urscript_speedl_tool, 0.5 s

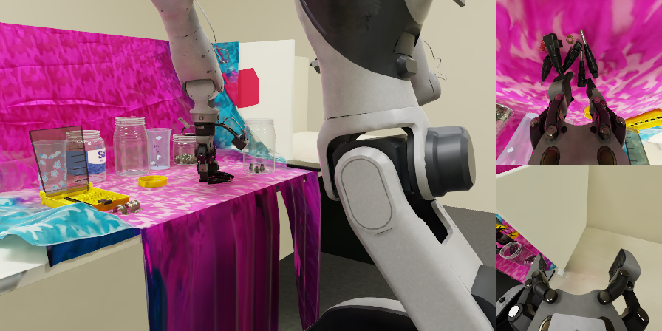R 237 -66 1646, -93 28 23, 25 3 97, 121. L -120 252 1190, 1 100 1, -12 1 -99, 23. Camera 274, 0 19 98, 100 0 0

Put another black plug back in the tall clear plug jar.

speedl(in_tool([0.000, 0.000, 0.000, 0.00, 0.00, 0.00]), a=5) # right
rq_move(0) # right
speedl(in_tool([0.000, 0.003, 0.005, -0.01, -0.01, 0.00]), a=5) # left
rq_move(238) # left
